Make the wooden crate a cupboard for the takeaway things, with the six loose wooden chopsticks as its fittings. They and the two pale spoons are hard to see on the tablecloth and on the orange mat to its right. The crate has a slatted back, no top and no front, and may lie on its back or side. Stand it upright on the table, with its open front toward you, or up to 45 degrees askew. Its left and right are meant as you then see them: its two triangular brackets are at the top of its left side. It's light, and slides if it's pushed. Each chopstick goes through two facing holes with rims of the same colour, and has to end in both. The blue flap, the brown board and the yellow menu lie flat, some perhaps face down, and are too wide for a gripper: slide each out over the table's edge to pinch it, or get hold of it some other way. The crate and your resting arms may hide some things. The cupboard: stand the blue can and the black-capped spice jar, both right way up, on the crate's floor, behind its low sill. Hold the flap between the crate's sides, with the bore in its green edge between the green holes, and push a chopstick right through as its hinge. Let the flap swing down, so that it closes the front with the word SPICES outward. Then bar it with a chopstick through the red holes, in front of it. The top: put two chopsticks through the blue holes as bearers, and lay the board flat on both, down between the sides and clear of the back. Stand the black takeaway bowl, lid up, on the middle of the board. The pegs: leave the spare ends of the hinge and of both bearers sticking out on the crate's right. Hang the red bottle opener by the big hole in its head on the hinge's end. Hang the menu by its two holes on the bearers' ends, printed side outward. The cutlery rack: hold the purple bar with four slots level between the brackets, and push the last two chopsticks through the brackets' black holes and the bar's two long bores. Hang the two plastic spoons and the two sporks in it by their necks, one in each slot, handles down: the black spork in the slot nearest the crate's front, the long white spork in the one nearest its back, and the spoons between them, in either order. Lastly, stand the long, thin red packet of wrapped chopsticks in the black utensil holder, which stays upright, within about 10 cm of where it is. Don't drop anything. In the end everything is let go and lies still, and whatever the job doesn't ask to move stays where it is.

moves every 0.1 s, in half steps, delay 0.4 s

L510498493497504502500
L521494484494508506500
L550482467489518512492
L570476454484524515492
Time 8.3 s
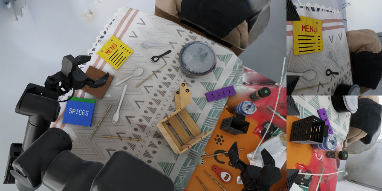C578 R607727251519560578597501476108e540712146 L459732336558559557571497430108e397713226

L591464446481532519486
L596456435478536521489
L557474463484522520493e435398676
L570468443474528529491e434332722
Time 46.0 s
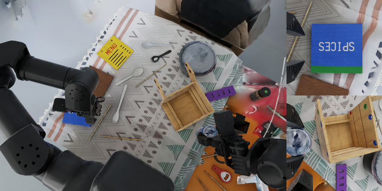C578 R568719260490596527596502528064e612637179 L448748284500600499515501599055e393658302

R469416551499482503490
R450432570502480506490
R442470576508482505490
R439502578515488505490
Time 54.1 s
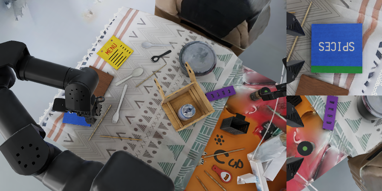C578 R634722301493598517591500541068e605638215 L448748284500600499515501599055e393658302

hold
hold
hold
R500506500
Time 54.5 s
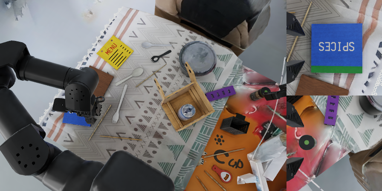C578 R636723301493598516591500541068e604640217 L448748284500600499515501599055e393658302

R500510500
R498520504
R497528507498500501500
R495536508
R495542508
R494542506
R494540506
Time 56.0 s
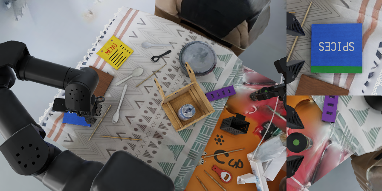C578 R634737304492599515591501541041e602647222 L448748284500600499515501599055e393658302

R500486500
R500474500
R501452502
R502440503
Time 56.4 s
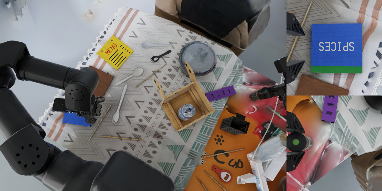C578 R634737303492599515591501541041e601646222 L448748284500600499515501599055e393658302

R503448505
R504464502
R504482500e505500492
R503492501e503506493
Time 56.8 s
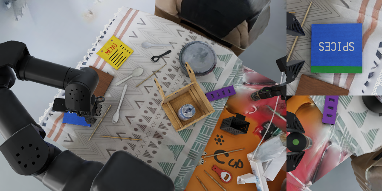C578 R634731303492599514591502541041e602644221 L448748284500600499515501599055e393658302

R497498502
hold
hold
hold
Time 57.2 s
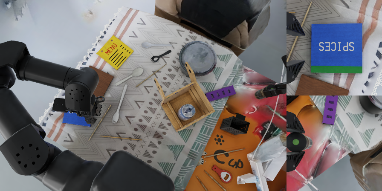C578 R635726304493599515591501541041e602642220 L448748284500600499515501599055e393658302

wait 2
R488492500
R477486498
R450464499
R428448496
R405432497503496501490
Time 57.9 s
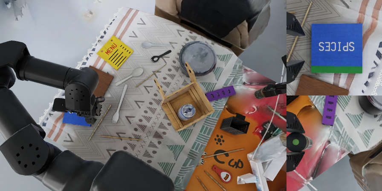C578 R634726303492599514591501541041e603642219 L448748284500600499515501599055e393658302

R397424495
R392420496
R391422497503496498490
R391422497
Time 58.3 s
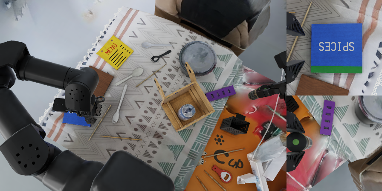C578 R620718301492599514591502540041e604637216 L448748284500600499515501599055e393658302

R386422497
R386430497503494501490
R388434496
R394452498
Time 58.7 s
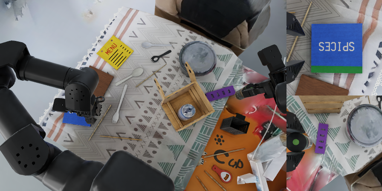C578 R599704299493599514591501541041e603631216 L448748284500600499515501599055e393658302

R392468499502498499490
R385494496500494500490
R387508499501494497490e459442517
R405516497e459448514
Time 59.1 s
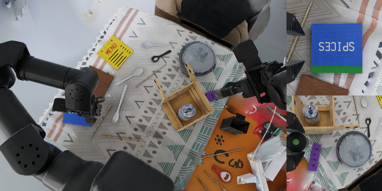C578 R575692297492598515590501543041e598622220 L448748284500600499515501599055e393658302

R428514496501496494490
R454508499
R467506497
R487502501
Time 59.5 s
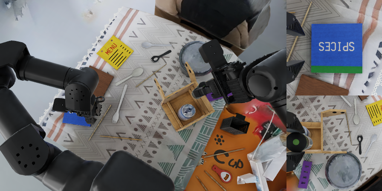C578 R551692296490598515588502547041e591614224 L448748284500600499515501599055e393658302

hold
hold
hold
R501502502
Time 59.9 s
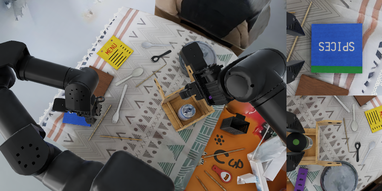C578 R544694296491598515588500548041e588611226 L448748284500600499515501599055e393658302

R501506502
R500522500
R499536498
R501564494
R502584496
